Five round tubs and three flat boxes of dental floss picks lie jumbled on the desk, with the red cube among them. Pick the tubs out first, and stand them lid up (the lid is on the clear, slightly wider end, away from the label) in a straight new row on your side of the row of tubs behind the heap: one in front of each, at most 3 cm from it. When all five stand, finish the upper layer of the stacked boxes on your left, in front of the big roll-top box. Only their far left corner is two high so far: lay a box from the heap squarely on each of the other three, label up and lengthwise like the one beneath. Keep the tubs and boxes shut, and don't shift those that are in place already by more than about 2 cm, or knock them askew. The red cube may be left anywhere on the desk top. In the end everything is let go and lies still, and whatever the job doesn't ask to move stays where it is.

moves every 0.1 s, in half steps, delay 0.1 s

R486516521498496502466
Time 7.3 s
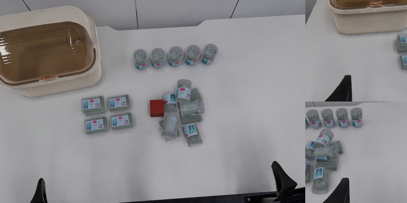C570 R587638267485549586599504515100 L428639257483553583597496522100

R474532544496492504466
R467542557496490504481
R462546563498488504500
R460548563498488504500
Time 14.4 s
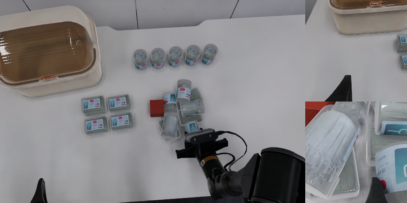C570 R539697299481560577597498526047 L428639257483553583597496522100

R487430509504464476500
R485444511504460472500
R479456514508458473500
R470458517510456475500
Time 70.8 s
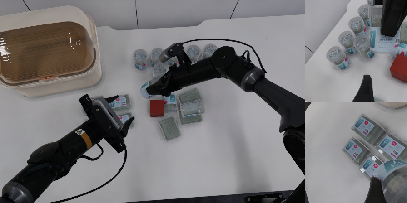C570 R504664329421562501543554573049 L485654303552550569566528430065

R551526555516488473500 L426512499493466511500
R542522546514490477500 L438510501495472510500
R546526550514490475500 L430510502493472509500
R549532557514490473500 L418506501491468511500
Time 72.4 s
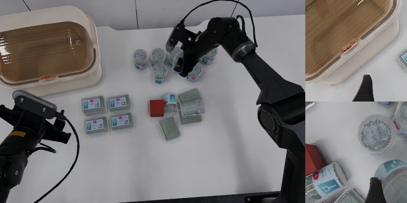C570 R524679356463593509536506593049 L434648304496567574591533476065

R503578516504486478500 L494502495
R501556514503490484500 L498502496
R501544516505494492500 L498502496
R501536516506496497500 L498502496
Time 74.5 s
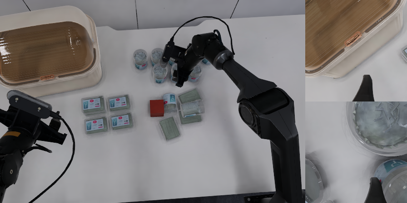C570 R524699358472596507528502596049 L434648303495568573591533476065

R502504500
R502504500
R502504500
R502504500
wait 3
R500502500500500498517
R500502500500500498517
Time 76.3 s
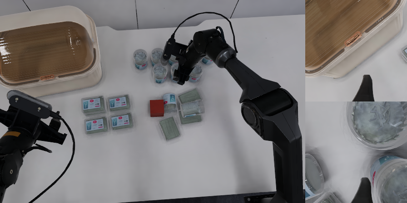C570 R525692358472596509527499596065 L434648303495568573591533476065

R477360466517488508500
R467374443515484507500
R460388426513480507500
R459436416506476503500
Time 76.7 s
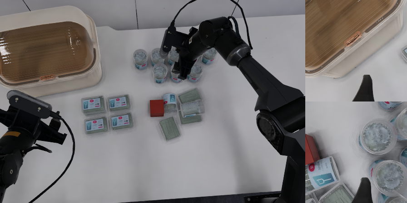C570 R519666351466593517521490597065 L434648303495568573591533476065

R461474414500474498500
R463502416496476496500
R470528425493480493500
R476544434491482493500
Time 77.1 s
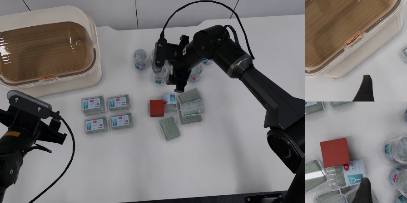C570 R513663339466593512509491599065 L434648303495568573591533476065

R481552442489484493500
R486540457491488493500
R489540469492490495500
R490542477494492495500
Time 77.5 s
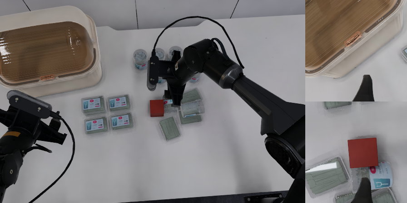C570 R510670329469595504500496600065 L434648303495568573591533476065

R492546479494494495500
R494542481494496497500
R493534483494496497500
R495528488496496498500
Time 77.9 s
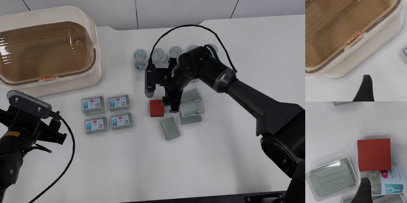C570 R509676327471596502498498600065 L434648303495568573591533476065

R495526488
R495524488496496500500
R495526488496496498500
R495524488494496497500
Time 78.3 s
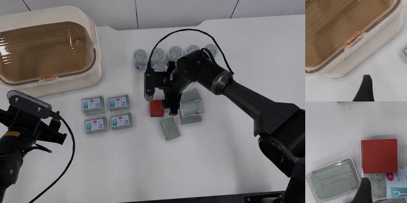C570 R508679326472596500496498600065 L434648303495568573591533476065

R495520490
R497514492
R499510494
R497506494
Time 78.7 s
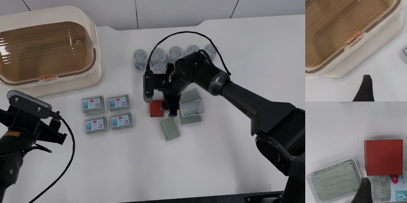C570 R508681325473596499495500600065 L434648303495568573591533476065

R497506494
R499506494
R499506494
R498504496
R500504496
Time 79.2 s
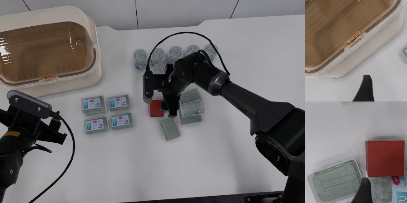C570 R508681325472596498495500600065 L434648303495568573591533476065

hold
hold
hold
hold
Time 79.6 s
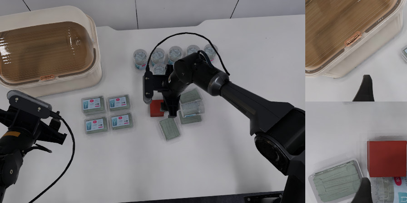C570 R508682324473596498495501600065 L434648303495568573591533476065

hold
R494526501500500500511
R488548503502500500511
R484560505502500502505
R488542503
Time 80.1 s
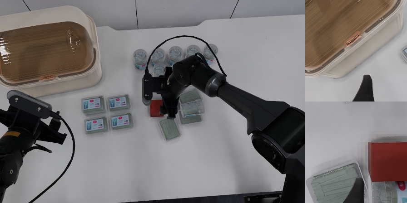C570 R507688324473596497495501600076 L434648303495568573591533476065

R490532505
R492526505
R492528505
R494526503
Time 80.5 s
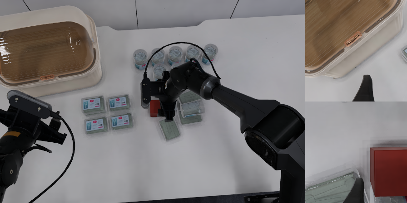C570 R506693324472596498495501600076 L434648303495568573591533476065

R494522503
R494518503
R494516503
R494516503
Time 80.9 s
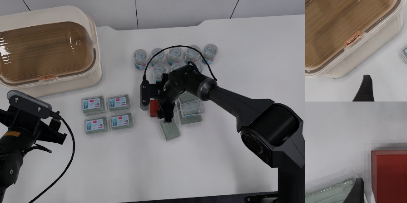C570 R505697324472596498495501600076 L434648303495568573591533476065

R496518504
R496512504
R498506502
hold
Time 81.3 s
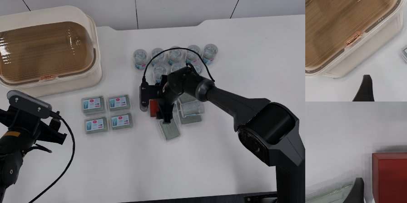C570 R505699324472596498495501600076 L434648303495568573591533476065

hold
R498498504
R498498504
R498498504
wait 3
R500498502500500500495
R500498502500500500495
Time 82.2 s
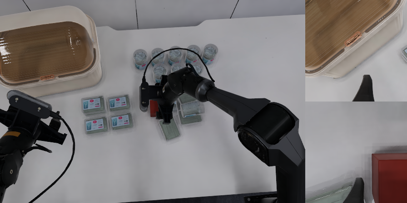C570 R504699324472596498495501600075 L434648303495568573591533476065

R498498502500500500490
R500498500500500500490
R500500500500500500490
R500500500500500500490
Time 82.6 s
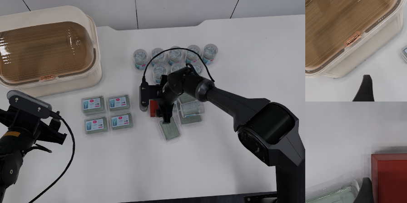C570 R504699324472596498495500600061 L434648303495568573591533476065

R500500500500500500490
R500500500500500500490
R500500500500500500490
R500500500500500500490
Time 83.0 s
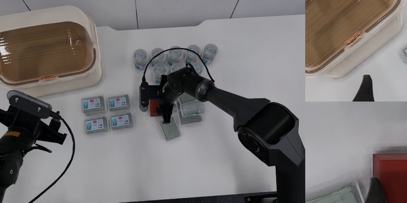C570 R504699324472596498495500600049 L434648303495568573591533476065

R500500500500500500495
R500500500500500500495
R498474500500500500495
R496450498500500500505
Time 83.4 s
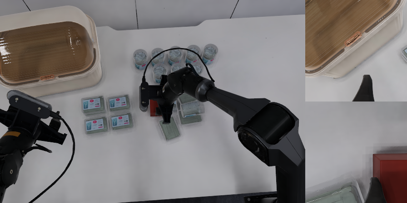C570 R504699325472596498495500600049 L434648303495568573591533476065

R470432479500496502500
R443420463502492504500
R430440450503488506500
R431462444501488506500
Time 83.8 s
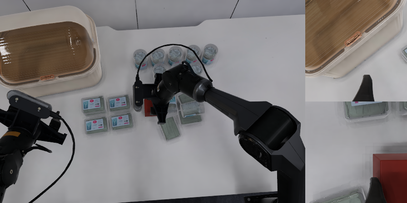C570 R498691321470595497492500600049 L434648303495568573591533476065

R435478444502488504500
R457484462502492502500
R472488451500484500500
R486492436500474498500
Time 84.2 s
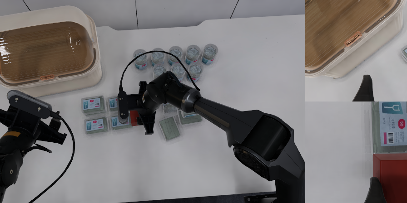C570 R487687311468595496483499599049 L434648303495568573591533476065

R493492443500476496500
R492494433500470496500
R493496425500466496500
R496496433500470496500
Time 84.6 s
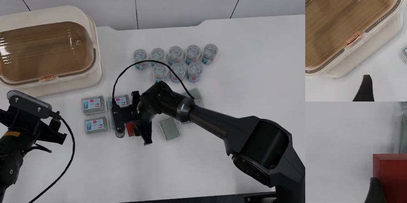C570 R484688301470595491467499595049 L434648303495568573591533476065

R498500428500468496500
R499502426500466496500
R500502436500470496500
R502516460500482498500
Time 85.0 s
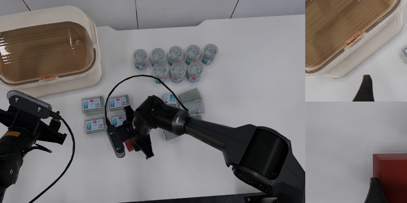C570 R482689290474596487452499588049 L434648303495568573591533476065

R504526480500492498500
R505532490
R503534494500498500500
R503530494
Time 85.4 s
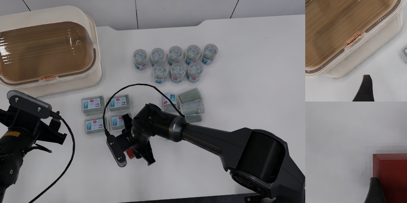C570 R482693286477596485447500585049 L434648303495568573591533476065

R503526494
R500522496
R500520496
R500520496500498500500
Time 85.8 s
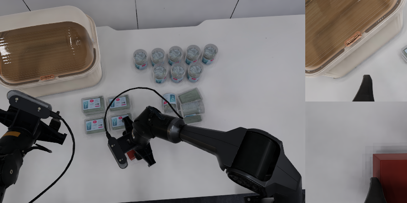C570 R482697286477596485447500585049 L434648303495568573591533476065

R503520494
R502514496
R502508496
R502504496
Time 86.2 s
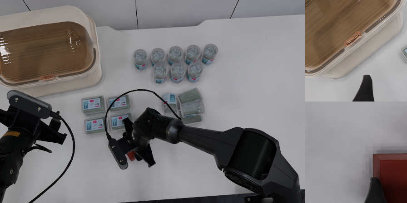C570 R482699285477596485446500584049 L434648303495568573591533476065

R502502496
R502502496
R502502496
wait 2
R502502498498500500516
R502502498498500500516
R502500500500500500509
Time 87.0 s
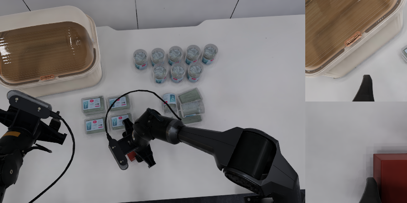C570 R482699285477596485446500584059 L434648303495568573591533476065

hold
hold
hold
R504472504
R507446507500504500500
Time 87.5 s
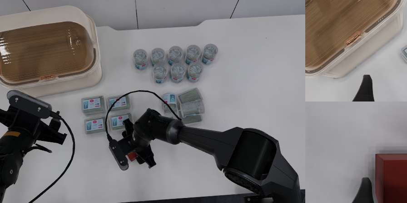C570 R483699285477596484446501584064 L434648303495568573591533476065

R519430512492518497500
R529426517486530495500
R534442521483540492500
R534460521481546490500
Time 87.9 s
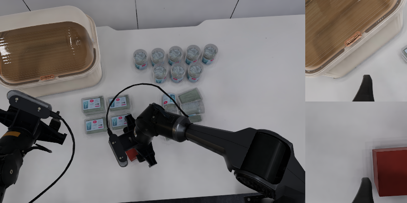C570 R486689287476596483456505590064 L434648303495568573591533476065

R533474517479548492500
R531480515479548492500
R529482515479548492500
R533488511479548492500
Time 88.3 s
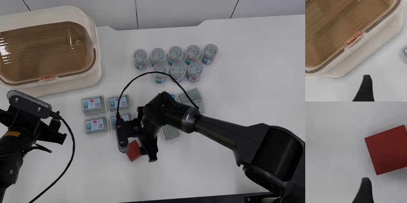C570 R491686291475595480482516597064 L434648303495568573591533476065

R533490509477548490500
R533490511477548490500
R533490513477548492500
R533490513477548492500
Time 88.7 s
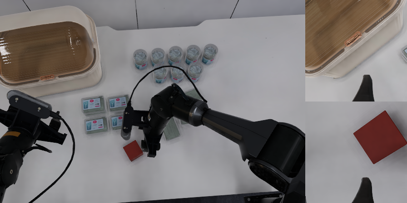C570 R496686293473593477509527596064 L434648303495568573591533476065

R533492513477546492500
R531492513477546492500
R533490513479548492500
R533490515479548492500
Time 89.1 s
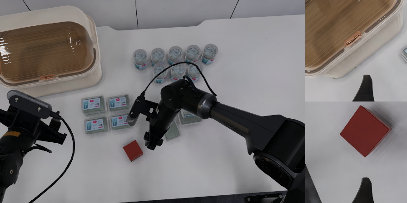C570 R501686296471592474531535588064 L434648303495568573591533476065

R533490517479548492500
R531490517477548492500
R531490517477548492500
R531490517477546492500
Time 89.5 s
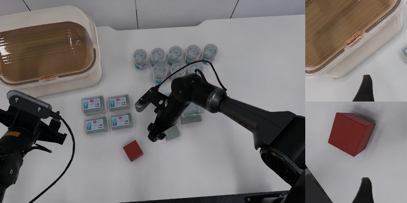C570 R507685299467591473555541573064 L434648303495568573591533476065

R533490517479546492500
R533492515479546492500
R533492515477548492500
R531492515477548492500
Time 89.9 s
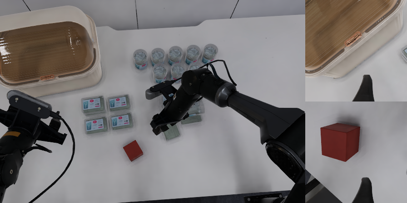C570 R512685302464589473573545551064 L434648303495568573591533476065

R531490515477548492500
R531490515476546494500
R531490515476546494500
R531490515476546494500
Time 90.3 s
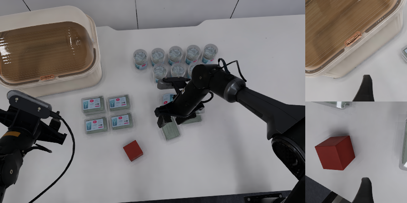C570 R518684305460588474585546525064 L434648303495568573591533476065

R531490513476546494500
R531490513476546494500
R531490513476546494500
R531490515476546494500
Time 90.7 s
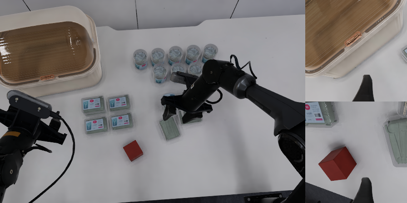C570 R523683307456586475590544494064 L434648303495568573591533476065

R531490515476548494500
R531490515476548494500
R531490515476546494500
R531490515476546494500
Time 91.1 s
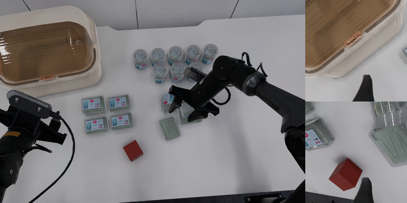C570 R528683309453586478587539469064 L434648303495568573591533476065

R531490515476546494500
R531490515474548494500
R531490515474548494500
R531492513476546494500
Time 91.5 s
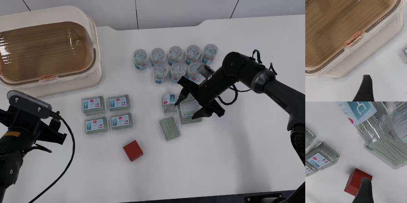C570 R533682312451585482574530440064 L434648303495568573591533476065

R531492513476546496500
R531492513476546496500
R531492515476548496500
R531492515476548496500
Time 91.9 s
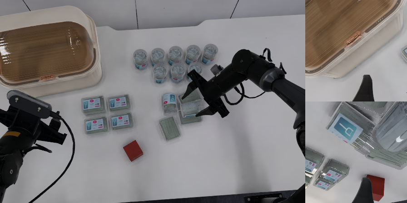C570 R537681314449585485557520421064 L434648303495568573591533476065

R531494515478548496500
R527496514480544496500
R521498512484534497500
R513504509488526497500
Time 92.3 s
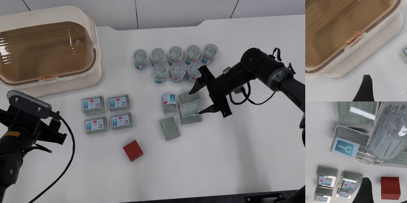C570 R541680315449585487540510409064 L434648303495568573591533476065

R509508507490520499500
R507512507492520499500
R507516507490520499500
R507518507490520499500
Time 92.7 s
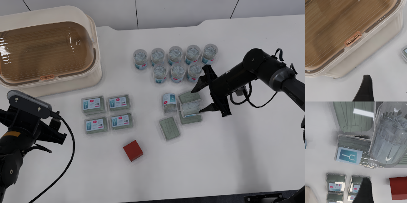C570 R541681316448585490530507405064 L434648303495568573591533476065

R506514505492514499500
R506512503494510499500
R504508500494506499500
R504508498496504500500
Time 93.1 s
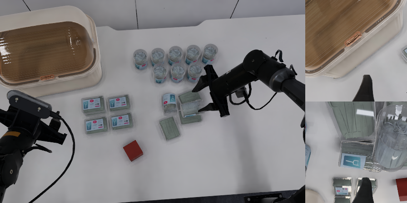C570 R541682316448585491524505403064 L434648303495568573591533476065

R504508498
R504506498
R504504500
R502504500
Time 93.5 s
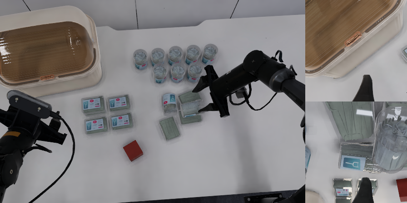C570 R542682316448585491523504403064 L434648303495568573591533476065

hold
hold
hold
hold
R492526495500498500514
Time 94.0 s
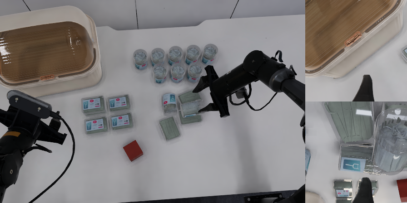C570 R542683316448585491522503403064 L434648303495568573591533476065

R485546493498498498514
R481558490500498498506
R485538493
R482530494
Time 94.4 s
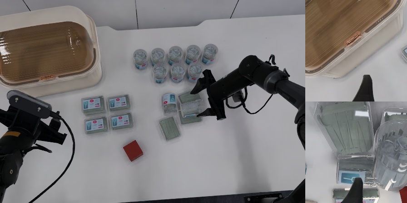C570 R541689315449585490521501402077 L434648303495568573591533476065

R482526496
R482528496
R484526497
R486522497
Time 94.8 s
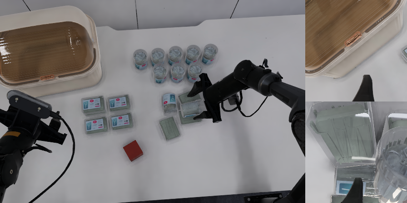C570 R539694315449585490521501402077 L434648303495568573591533476065

R486518497
R486518495
R486518495
R488516495
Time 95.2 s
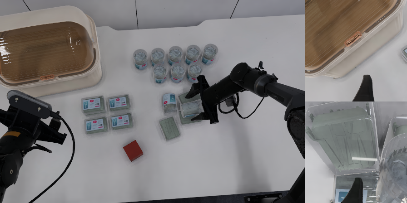C570 R538698315449585491521501402077 L434648303495568573591533476065

R490512497
R492506497
R494502497
R494500497
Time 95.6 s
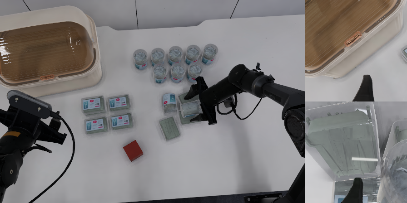C570 R537699315449585490521501402077 L434648303495568573591533476065

R494500497
R494500495
R496500498
hold
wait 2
